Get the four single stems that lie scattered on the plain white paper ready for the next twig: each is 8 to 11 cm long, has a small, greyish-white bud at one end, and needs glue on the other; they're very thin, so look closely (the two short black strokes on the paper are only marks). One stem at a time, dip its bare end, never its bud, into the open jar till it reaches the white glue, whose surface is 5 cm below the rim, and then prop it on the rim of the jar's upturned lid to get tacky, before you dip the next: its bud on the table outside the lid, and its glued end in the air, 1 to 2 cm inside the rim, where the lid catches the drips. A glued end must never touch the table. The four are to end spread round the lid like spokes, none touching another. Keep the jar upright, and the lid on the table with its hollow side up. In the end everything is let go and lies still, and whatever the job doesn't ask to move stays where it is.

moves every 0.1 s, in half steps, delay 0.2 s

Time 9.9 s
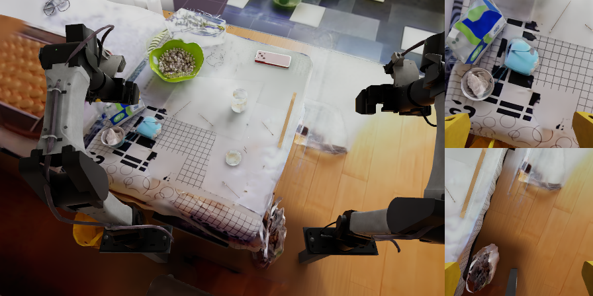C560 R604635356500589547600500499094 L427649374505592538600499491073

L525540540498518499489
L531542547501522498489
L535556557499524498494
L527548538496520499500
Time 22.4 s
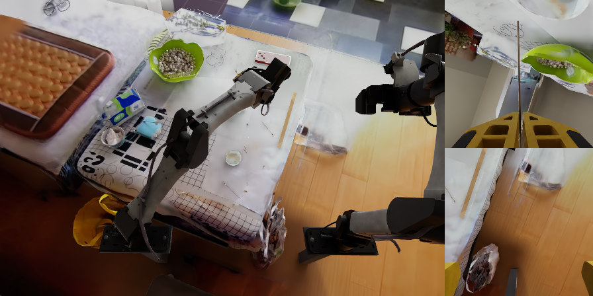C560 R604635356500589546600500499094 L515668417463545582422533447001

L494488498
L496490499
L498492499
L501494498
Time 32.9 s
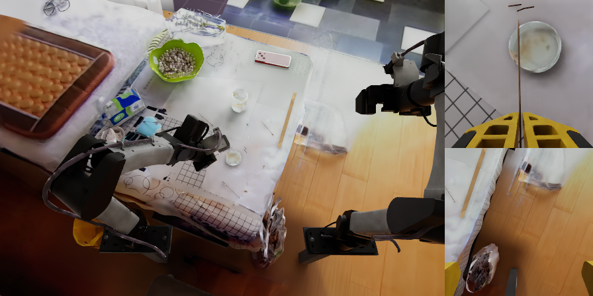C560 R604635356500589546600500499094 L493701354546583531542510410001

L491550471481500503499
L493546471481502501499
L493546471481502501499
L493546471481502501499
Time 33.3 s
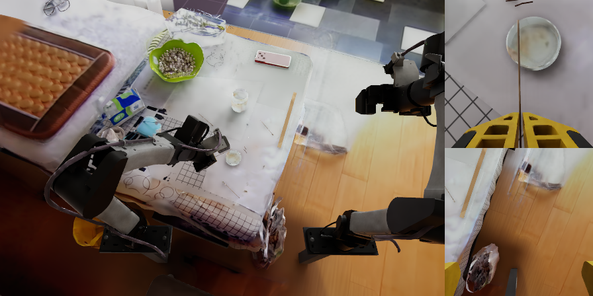C560 R604635356500589546600500499094 L493702354546584530542509410001

L493546471481502501500
L494536476485502502499
L499518487492500500499
L502506494
L501504498
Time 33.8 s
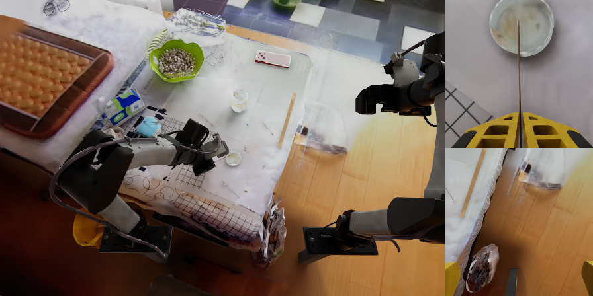C560 R604635356500589546600500499094 L492707350545586523542503409001

hold
hold
hold
hold
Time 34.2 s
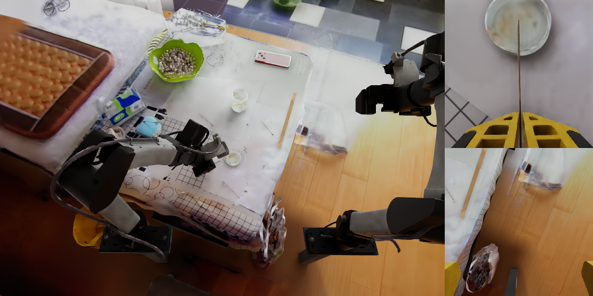C560 R604635356500589546600500499094 L492708350545586522542501409001

L494506500501500504499
L489510501500498506499
L488520499497498510500
L486530496495498511499
L488524497496500509499
L492512500500500506499
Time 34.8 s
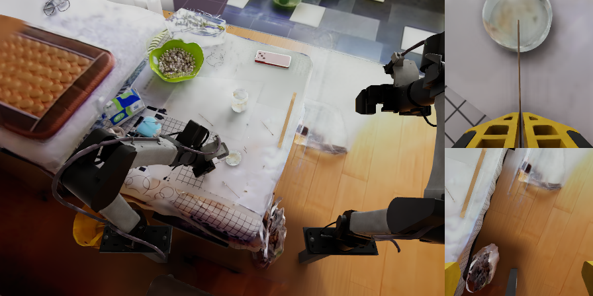C560 R604635356500589546600500499094 L491710349543588520542500409001

L493504502
L493504502
L493504502
L493504502
L494504500501500504520
L494504500501500504520
L496502501501500502513
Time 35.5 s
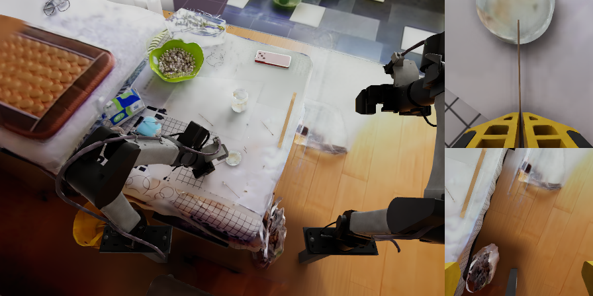C560 R604635356500589546600500499094 L491711349542589520542500409007

L497502497
L497502495
L497502497
L505470505507500496500
L510438515518500488500
L515406521527500482500
L522384526533500476500
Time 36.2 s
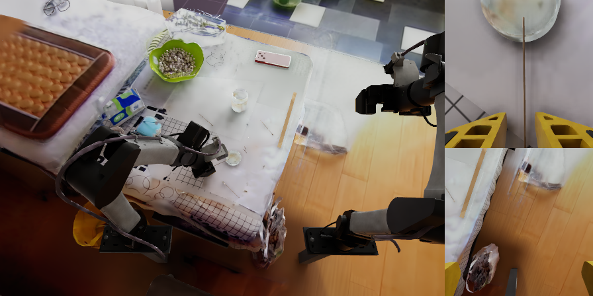C560 R604635356500589546600500499094 L490711350541589521543502410020

L519412524525502484500
L514448518514504493500
L513470530511510505500
L518466550515516512500
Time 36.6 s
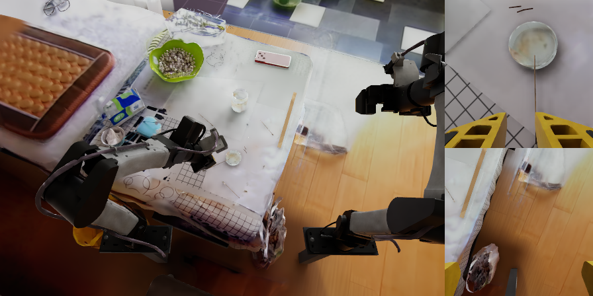C560 R604635356500589546600500499094 L492699352547582532543510410020

L524460575522524520500
L521460584524528527500
L518462590525532529500
L516466589527534532500
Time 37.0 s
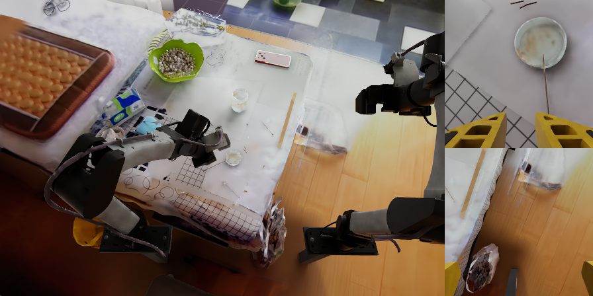C560 R604635356500589546600500499094 L492699357540586530534516407020

L514468588525536531500
L512472586522538533500
L510474586520538532500
L509476583518538534500
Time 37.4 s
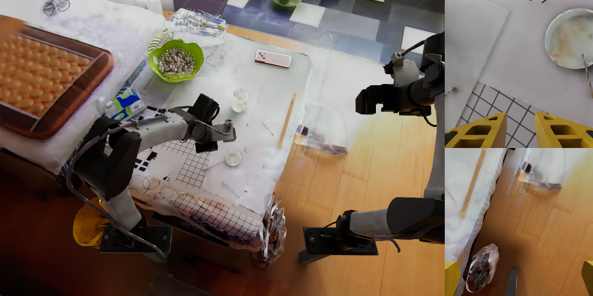C560 R604635356500589546600500499094 L493698368528591530513527405020

L506478578516540533500
L504478578516540533500
L503480575514540533505
L501482575512540532505
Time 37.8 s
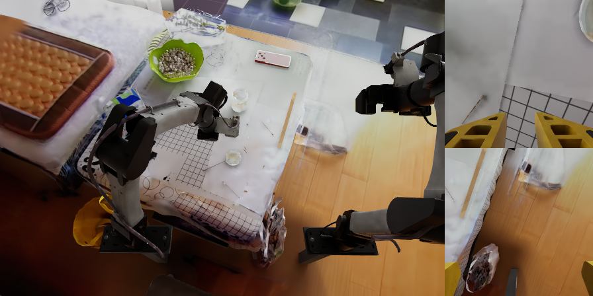C560 R604635356500589546600500499094 L493698378515595528488530405020

L500486572508542531500
L496490569506542531500
L495490565506542531500
L494492561504542530500
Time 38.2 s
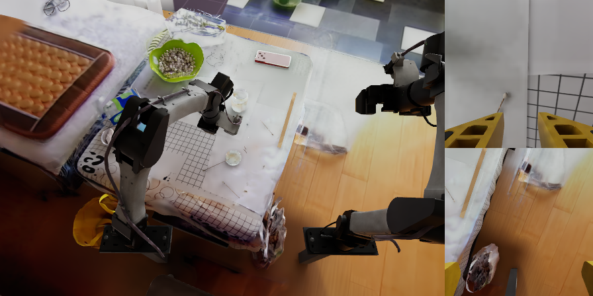C560 R604635356500589546600500499094 L493699387503596526464525410024

L500488548505530520500
L499490543504526518500
L498492539502524515500
L498494539502524515500
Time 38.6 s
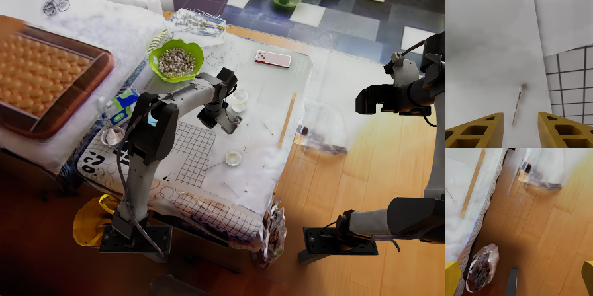C560 R604635356500589546600500499094 L491701393493597525444517419024

L498492531502516509500
L502492525502512507500
L502492523503510505500
L502498523501510504500
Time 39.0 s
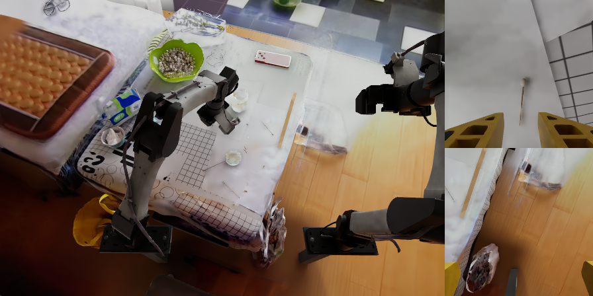C560 R604635356500589546600500499094 L490702396487596524434510425024

L503498521501508504500
L503498519
L504494518502502501500
L506490516
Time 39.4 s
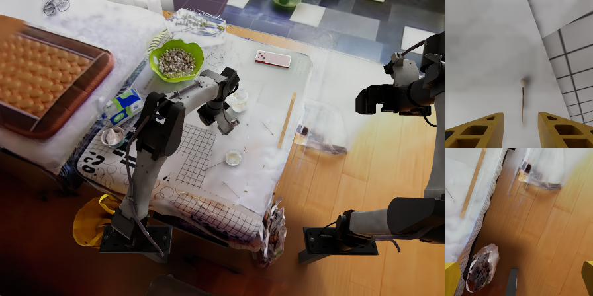C560 R604635356500589546600500499094 L489704397483596523430505429024

L506490516
L506488516505500495500
L506486516505500495500
L507488514505498495500
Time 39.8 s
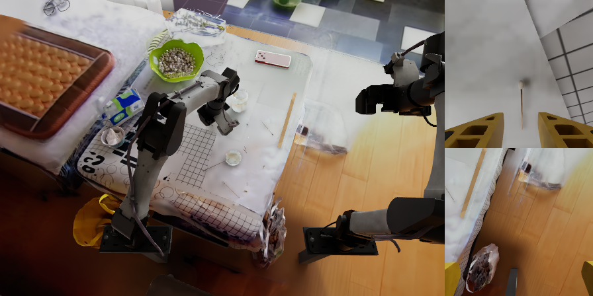C560 R604635356500589546600500499094 L489705397483596522429503429024

L507486514505498495500
L507488514505498495500
L505490512
L504494507
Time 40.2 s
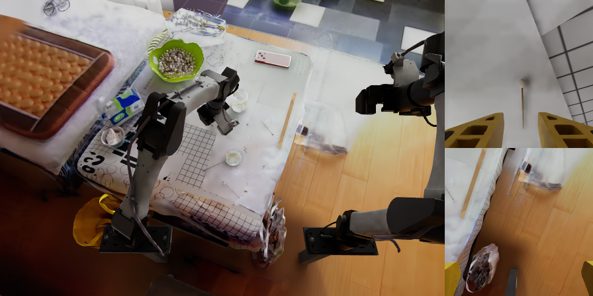C560 R604635356500589546600500499094 L489704398483596523429504430024

L505496503
L505496503
L504498501
hold
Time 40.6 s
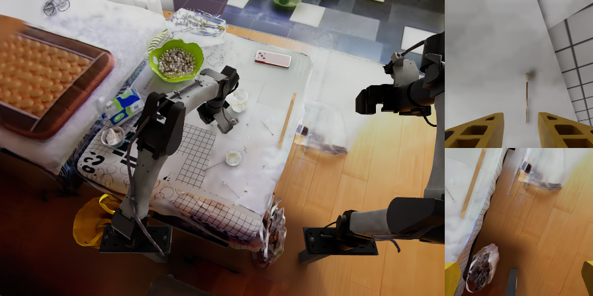C560 R604635356500589546600500499094 L489703399483596524429505429024

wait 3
L501506498498500501500
L499514498
L496532493493500504500
L493552488488500507500
L490568483485500510500
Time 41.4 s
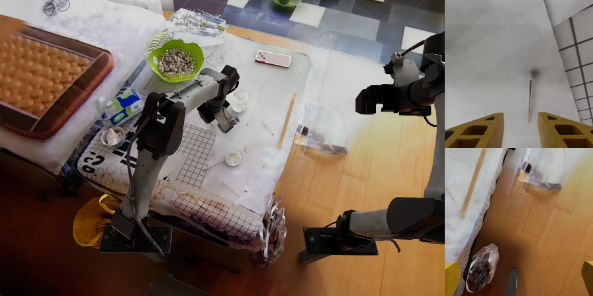C560 R604635356500589546600500499094 L490703399484596524429506429024

L488572482483500510500
L490554483487500509500
L491544485490500508500
L490544483488500507500
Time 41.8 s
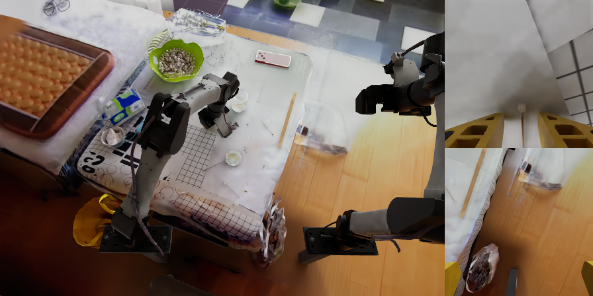C560 R604635356500589546600500499094 L489711398481596519429500429024

L490544483488500507500
L491544481488500507500
L491544481488500507500
L489544479488500507500
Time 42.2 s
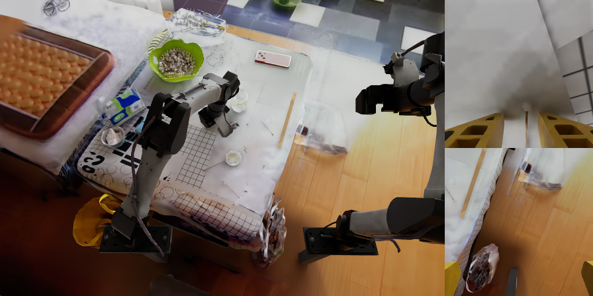C560 R604635356500589546600500499094 L489711399481596520429501429024

L489542479488500507500
L489544479488500507476
L489544479488500507476
L490544477488500507493
L490544477486500507500
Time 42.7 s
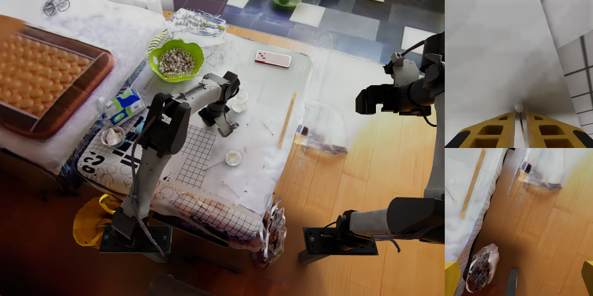C560 R604635356500589546600500499094 L489711399480596520429501429004

L490542477488500507500
L491542479488500505500
L495506486496500501500
L500468494503500497499
L504432501510500492500
L507396506518500488500
L509396506518498486499
L511408507517496484500
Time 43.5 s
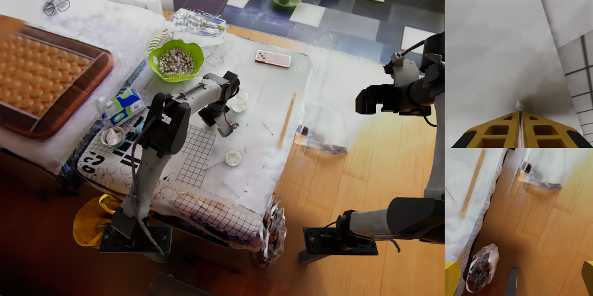C560 R604635356500589546600500499094 L489710399481596521429501429001

L517424507512492478499
L523434508510488472499
L533414517513484460499
L542390528518480449500
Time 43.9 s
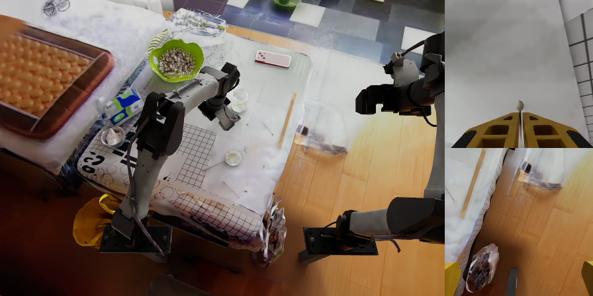C560 R604635356500589546600500499094 L491701401486596526431510428001

L549366534522478442500
L553354533520478439499
L553356526516480438499
L552364524514480438499
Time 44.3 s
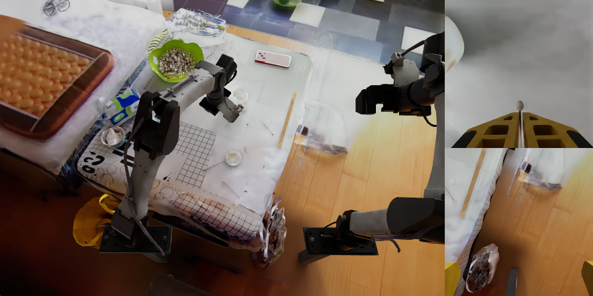C560 R604635356500589546600500499094 L496694404503596529443525422001

L551380520508482438499
L549392517502482438499
L550404515496484437499
L552412516492484438499
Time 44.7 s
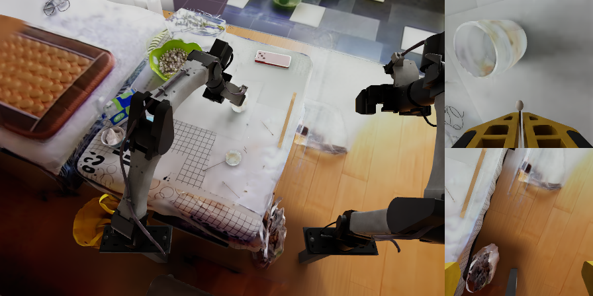C560 R604635356500589546600500499094 L503683409524591534461542418001

L550422515487486439499
L552432516485488438499
L548450513478490441499
L544466507472494443499
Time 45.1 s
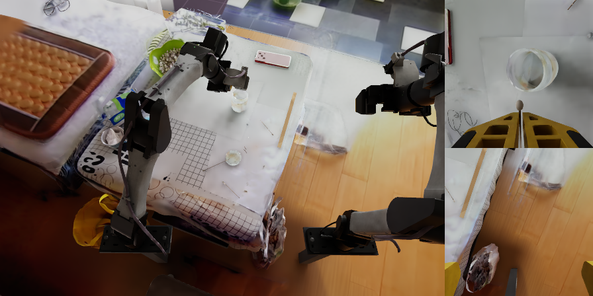C560 R604635356500589546600500499094 L509673413546581536482548414001

L542468507469496444499
L540462506469498444499
L536456505467500446499
L532454502467502446499
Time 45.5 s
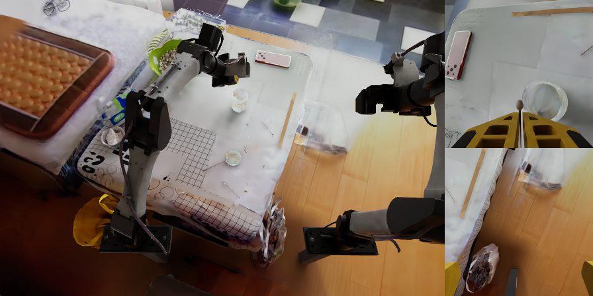C560 R604635356500589546600500499094 L515670416564570530499540408001

L527468499467504452499
L522480495466506458499
L516494494473506470499
L512498495482504481499
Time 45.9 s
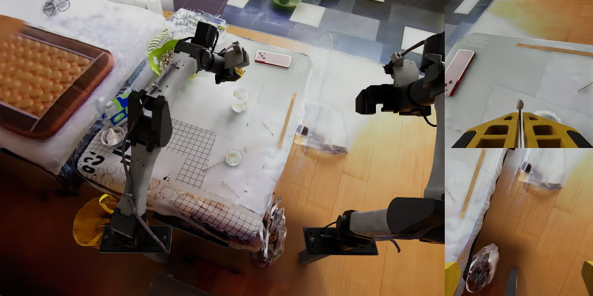C560 R604635356500589546600500499094 L518667419579557522509525404001

L508496494489504487499
L507496496492504492499
L505502497493504494500
L502508499495504495499
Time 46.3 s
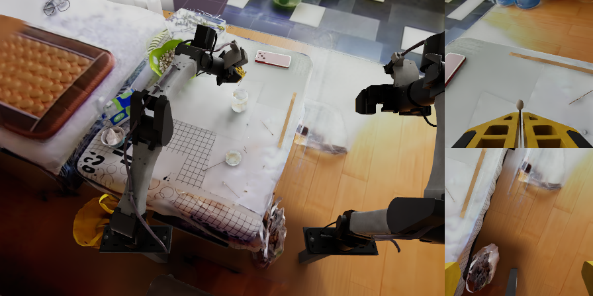C560 R604635356500589546600500499094 L520669419584552516510514402001

L501506496495502497499
L501498496
L501496496
L499496496
